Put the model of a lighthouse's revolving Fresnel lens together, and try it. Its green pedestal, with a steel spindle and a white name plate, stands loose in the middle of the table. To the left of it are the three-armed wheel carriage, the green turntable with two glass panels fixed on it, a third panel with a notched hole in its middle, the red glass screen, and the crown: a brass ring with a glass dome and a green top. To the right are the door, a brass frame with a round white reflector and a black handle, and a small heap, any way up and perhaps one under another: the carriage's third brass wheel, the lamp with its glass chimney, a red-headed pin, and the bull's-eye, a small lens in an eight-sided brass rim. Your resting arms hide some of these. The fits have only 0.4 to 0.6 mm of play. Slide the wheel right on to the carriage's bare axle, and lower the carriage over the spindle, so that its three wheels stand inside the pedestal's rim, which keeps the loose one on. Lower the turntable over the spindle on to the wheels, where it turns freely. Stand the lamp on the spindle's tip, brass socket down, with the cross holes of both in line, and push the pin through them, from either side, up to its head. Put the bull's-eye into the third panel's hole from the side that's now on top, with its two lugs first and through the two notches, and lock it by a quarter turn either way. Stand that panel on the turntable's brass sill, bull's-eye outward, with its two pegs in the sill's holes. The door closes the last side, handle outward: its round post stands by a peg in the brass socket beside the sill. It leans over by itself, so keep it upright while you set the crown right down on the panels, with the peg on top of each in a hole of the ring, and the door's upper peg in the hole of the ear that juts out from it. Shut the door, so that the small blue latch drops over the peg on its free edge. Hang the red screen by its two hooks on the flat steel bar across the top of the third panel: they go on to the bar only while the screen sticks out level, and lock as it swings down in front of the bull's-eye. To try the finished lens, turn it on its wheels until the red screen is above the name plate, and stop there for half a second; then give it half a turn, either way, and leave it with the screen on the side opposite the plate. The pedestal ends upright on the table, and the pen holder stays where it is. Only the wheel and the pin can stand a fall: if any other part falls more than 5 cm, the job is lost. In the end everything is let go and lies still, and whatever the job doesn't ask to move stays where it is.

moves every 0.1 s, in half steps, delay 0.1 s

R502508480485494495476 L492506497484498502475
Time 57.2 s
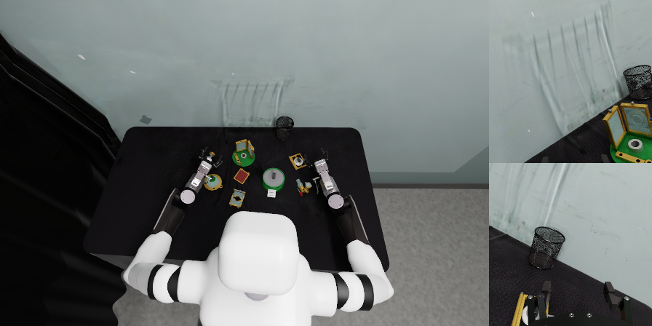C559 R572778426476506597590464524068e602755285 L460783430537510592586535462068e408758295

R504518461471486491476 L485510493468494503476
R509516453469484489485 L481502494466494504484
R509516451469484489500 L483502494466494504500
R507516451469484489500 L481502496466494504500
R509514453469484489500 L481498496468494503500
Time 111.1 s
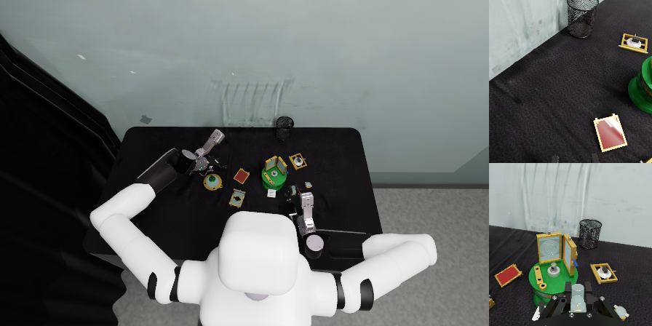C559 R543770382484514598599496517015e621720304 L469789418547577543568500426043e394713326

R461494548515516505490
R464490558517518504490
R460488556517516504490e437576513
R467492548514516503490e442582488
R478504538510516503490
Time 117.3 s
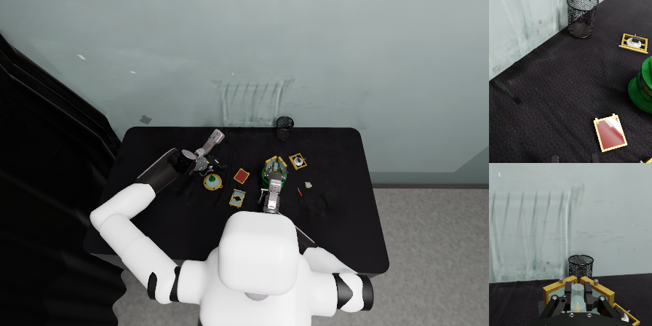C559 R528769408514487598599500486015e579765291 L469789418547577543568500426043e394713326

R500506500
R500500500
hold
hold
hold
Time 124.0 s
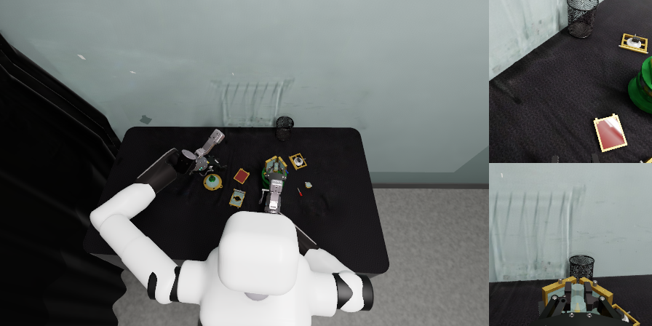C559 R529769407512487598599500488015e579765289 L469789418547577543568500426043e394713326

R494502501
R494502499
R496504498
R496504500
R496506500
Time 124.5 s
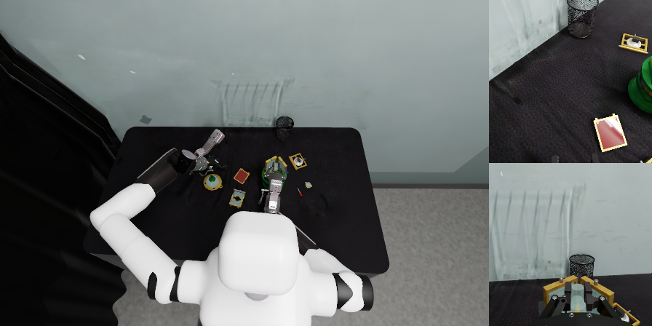C559 R528769407512488598599500488015e579765289 L469789418547577543568500426043e394713326

R496508500
R496508498
R496510498
R496512498
R496512498
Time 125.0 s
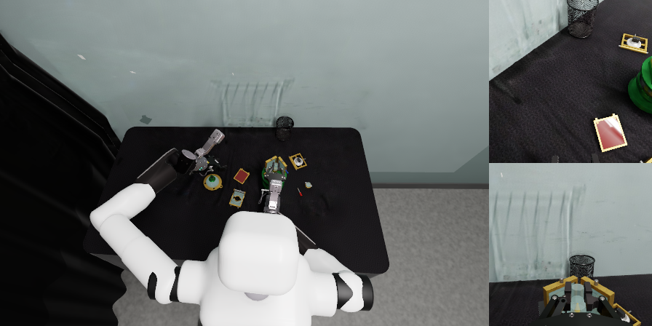C559 R528769407512487598599500488015e579766289 L469789418547577543568500426043e394713326

R500500500500500500490
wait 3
R500496500
R500490500
R500492500
R500496500
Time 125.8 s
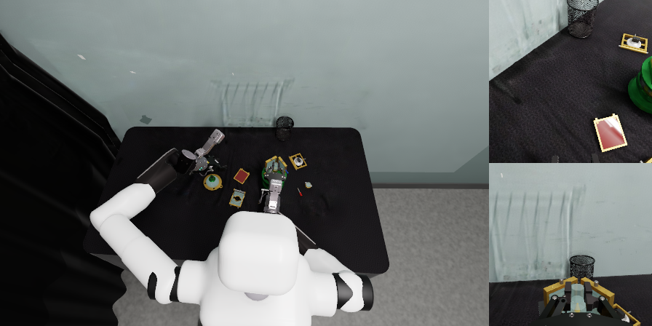C559 R528768407512487598599500488015e579765290 L469789418547577543568500426043e394713326

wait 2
R500500502
R500500504
R498502504498500500490
R498504504
R498502502
R498502502
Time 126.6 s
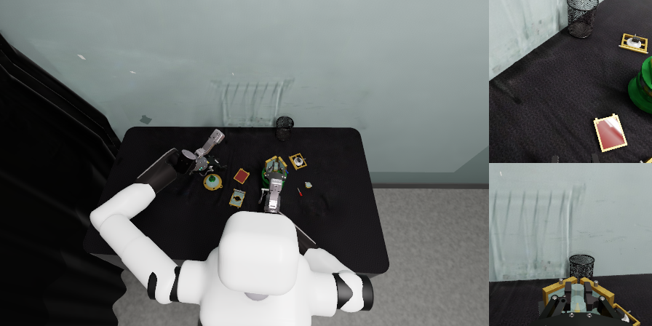C559 R528769408512488598599500487015e579765290 L469789418547577543568500426043e394713326

R498504500
R496504500
R496506500
R496506500
R498508500
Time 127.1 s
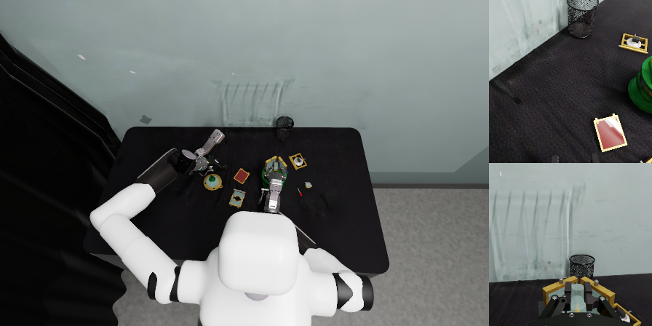C559 R528769408513488598599500487015e579765290 L469789418547577543568500426043e394713326

R498508500
R500500500
hold
hold
hold
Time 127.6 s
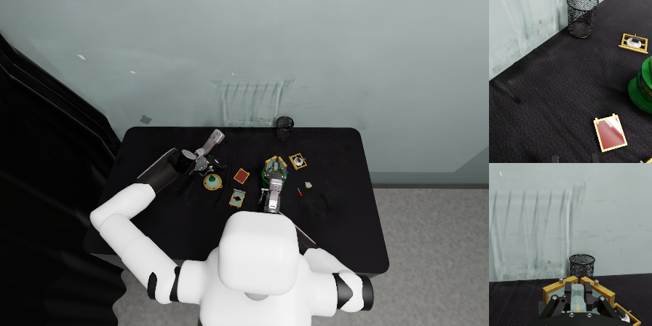C559 R528769408512488598599500487015e579765290 L469789418547577543568500426043e394713326

hold
R500496500
R500490500
R500492500
hold
hold
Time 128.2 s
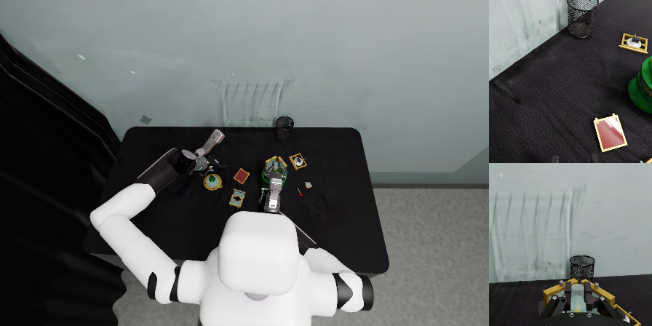C559 R528768408512488599599500488015e579765290 L469789418547577543568500426043e394713326

hold
R500500498
R498502498502500502490
R498502496
R496506496
R494506497
R493506495
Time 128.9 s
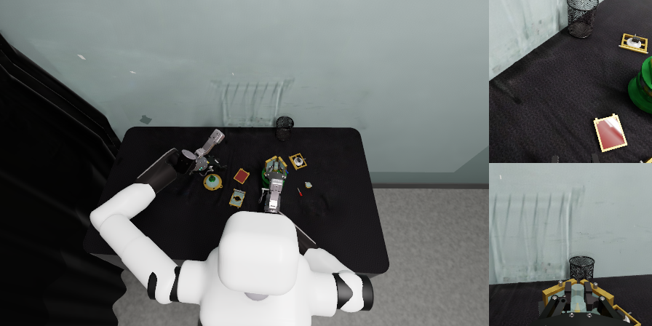C559 R529768408513487598599501487015e579765290 L469789418547577543568500426043e394713326

R494506497
R494506497
R496506498e487506491
R496506498e487506491
R498508498
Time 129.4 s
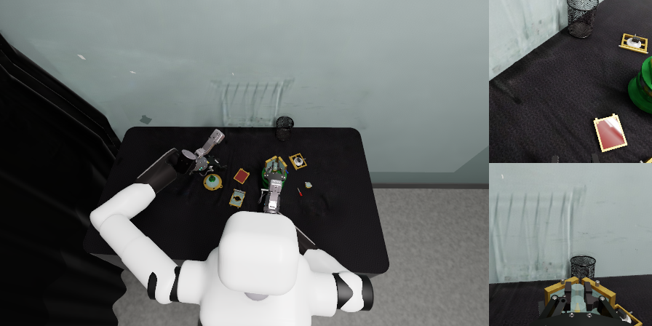C559 R528769407512487598599501488015e578766289 L469789418547577543568500426043e394713326

R498508498
R498508498
R498510498
R498512498
R498514498
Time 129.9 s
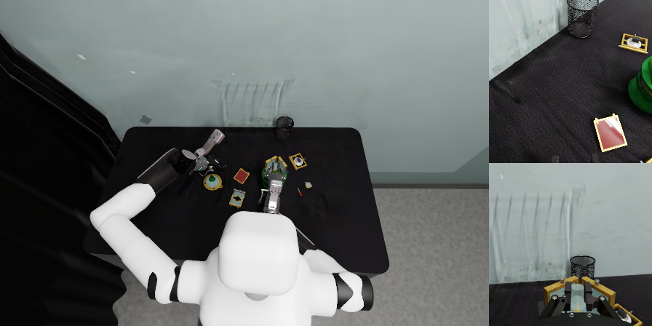C559 R528769407512486598599501488015e577766288 L469789418547577543568500426043e394713326

R500500500500500500490
hold
hold
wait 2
R500496500
R500492500
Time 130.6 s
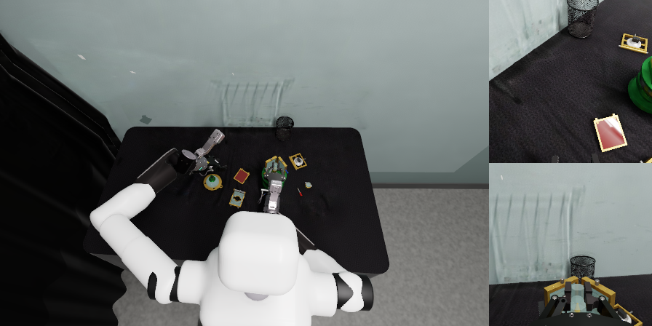C559 R528769407513486598599501488015e577766288 L469789418547577543568500426043e394713326

R500492500
hold
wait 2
R498500500
R498502502498502498490
R498504504
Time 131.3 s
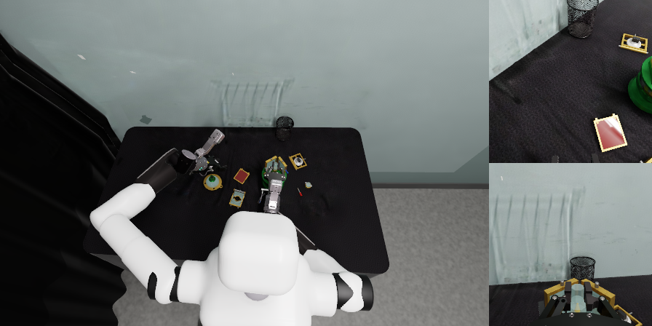C559 R528769407513487598599500487015e577766288 L469789418547577543568500426043e394713326

R496502504498502498490
R498504504
R498502502
R498502502
R498504500
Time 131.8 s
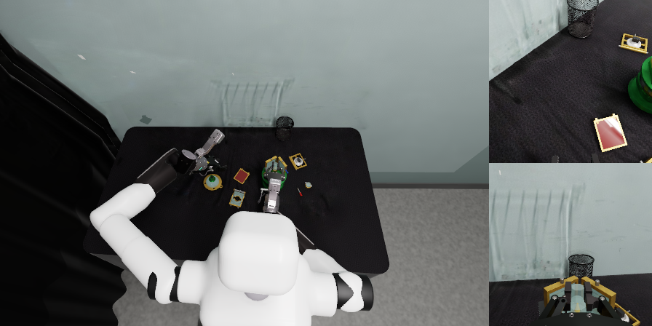C559 R528769408514488598599499486015e577766289 L469789418547577543568500426043e394713326

R498506500
R496506500
R496508500
R500500500
hold
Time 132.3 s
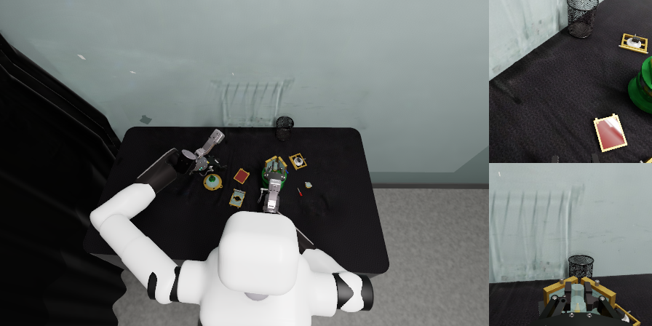C559 R528769408514487598599500486015e577766289 L469789418547577543568500426043e394713326

hold
hold
hold
R500496500 L523500488503516494500
R500488500 L546500477505530489500
R500490500 L551506471505532489500
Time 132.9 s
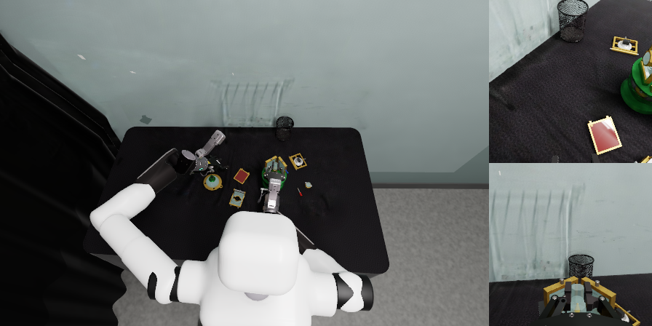C559 R528769408514488598599499486015e577766289 L472788416553574541562499421043e394714326

R500496500 L553504470507532487500
L553506468505534487500
L551508469505534487500
L547506473505530489500
L538508478503524492500
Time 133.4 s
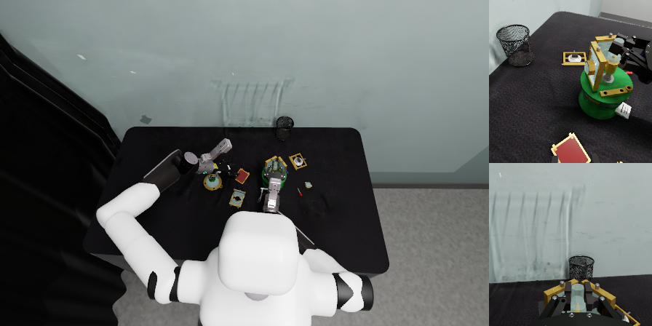C559 R528768408514488598599500486015e577766289 L487788409572565525534499406043e398716329

L532504483503520494500
L517504490502510496500
L513504491500508496500
L515504490500510496500
L517504490502510498500
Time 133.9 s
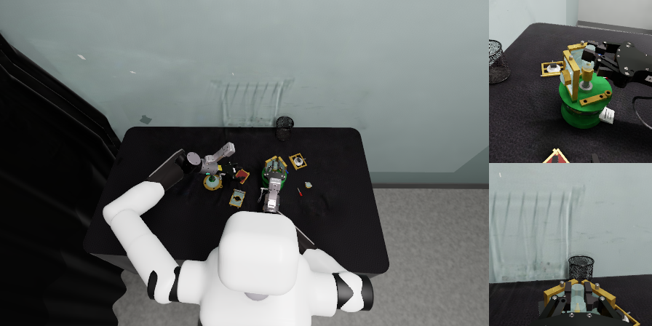C559 R528768408514488598599500486015e577766289 L493788405578560516521499402043e401717332

L513504491502510498500
L513504491502510498500
L511504493502508498500
L513504491500508496500
Re491504493 L507504493
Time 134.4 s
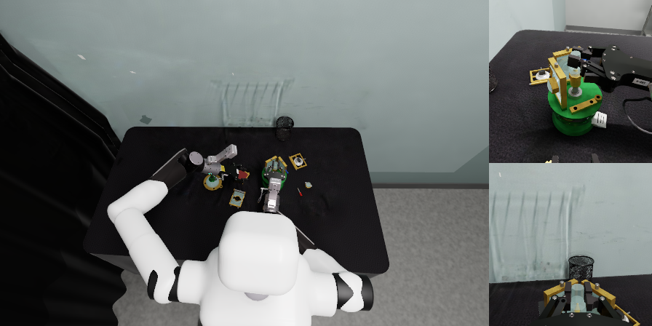C559 R528768408514488598599500486015e577766289 L497788403581558511513501401043e404718333

Re491504493 L504504498
hold
hold
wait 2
R500502498502500502490
R500502498504500502490
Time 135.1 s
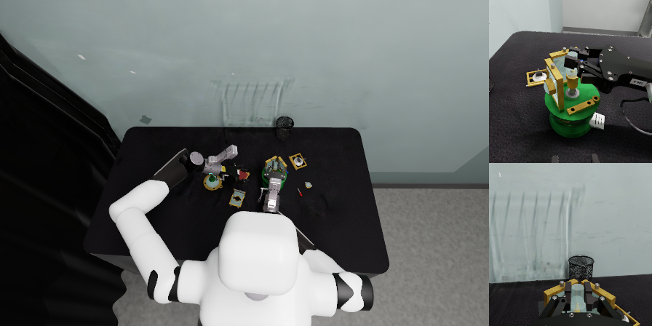C559 R528768408514487598599500486015e576767288 L497789403581557509511500401043e404719334

R500506496504500502490
R500506496
R498506496
R498504498
R498504498
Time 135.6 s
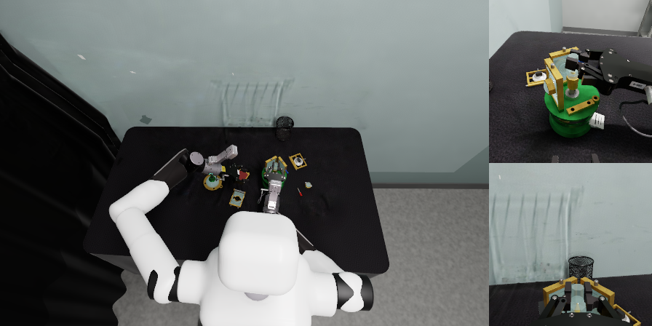C559 R528769408514486598599501486015e576767288 L497789403581558509511500401043e405719334

R498504498
R498504498
R498506498
R498508498
R498508498
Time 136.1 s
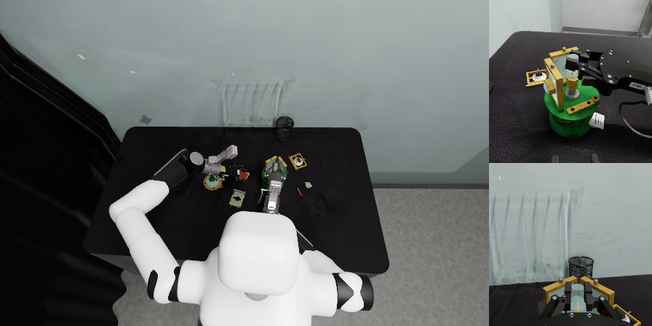C559 R528769408514485598599501486015e575767288 L497789403581558509511500401043e405719334

R498510500
R498506500
R498510498
R498512498
R496516500
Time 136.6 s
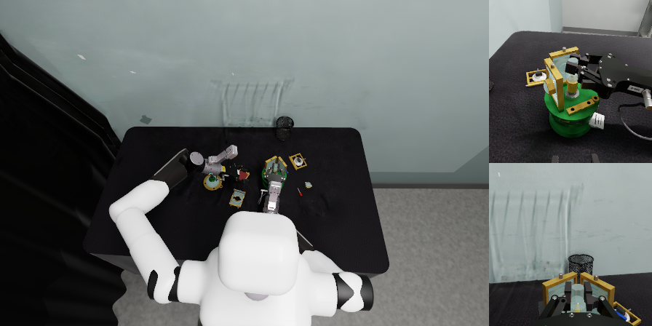C559 R528771408514485598599501486015e575767288 L497789403581558509511500401043e405719334

R496516500
R496508500
R500500500
hold
hold
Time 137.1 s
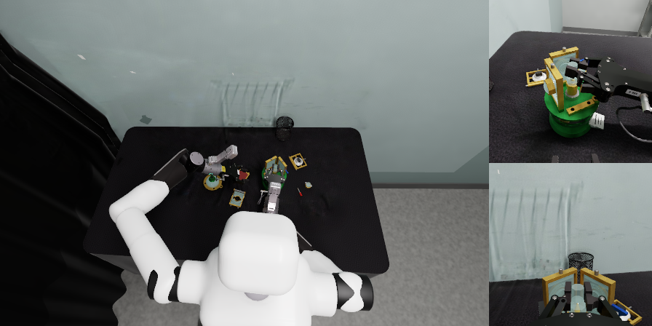C559 R528773408514485598599501486015e574767288 L497789403581558509511500401043e405719334

hold
hold
R500500500502500500514
R500500500502500500514
R500500500500500500512
hold
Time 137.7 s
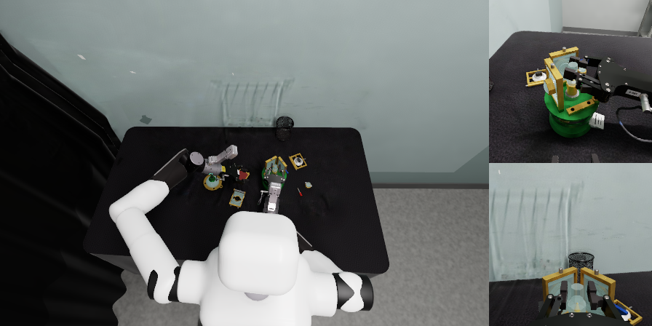C559 R528773408514485598599501486026e575767288 L497789403581558509511500401043e405719334

hold
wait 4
R500506478
R499510456496500500500
R509524449486492497500
R522528456479488496500
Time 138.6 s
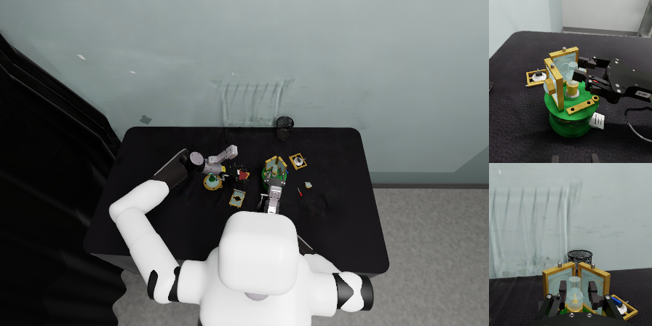C559 R528774403513487598599501487028e578767284 L497789403581558509511500401043e405719334

R540532464476484497500
R547532469472482497500
R555530470469482493500
R553528470469482493500
R553528472469482495500
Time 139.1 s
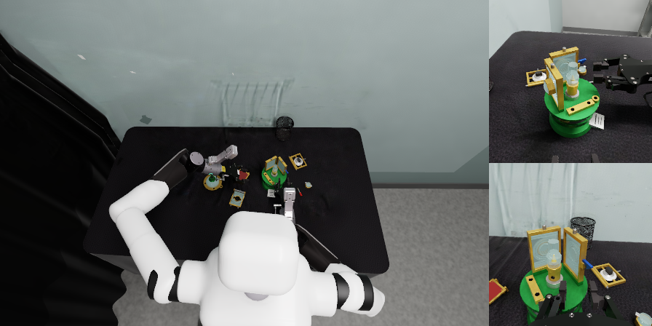C559 R538783394498513599600496503028e597759275 L497789403581558509511500401043e405719334

R553530472469482495500
R555528472471480493500
R555528472471480493500
R556528474469482493500
R550526477471484493500
